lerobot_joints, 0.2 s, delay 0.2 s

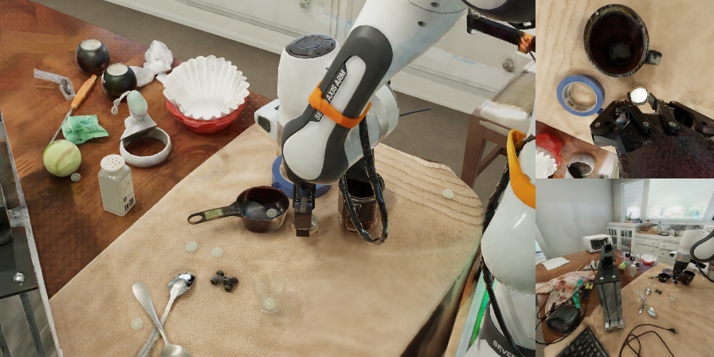R joints -22 6 0 -156 -3 162 -37, 376 -143 39, 0 -1 -100, -32 95 -1, 44. Camera 38 814 1084, 28 -67 -68, -92 -38 0
{"j1.pos": -21.7, "j2.pos": 5.6, "j3.pos": 0.3, "j4.pos": -155.8, "j5.pos": -2.9, "j6.pos": 161.8, "j7.pos": -37.4, "grip.pos": 49}

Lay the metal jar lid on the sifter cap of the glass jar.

{"j1.pos": -20.4, "j2.pos": -0.3, "j3.pos": 0.7, "j4.pos": -153.0, "j5.pos": -1.3, "j6.pos": 152.6, "j7.pos": -37.2, "grip.pos": 3}
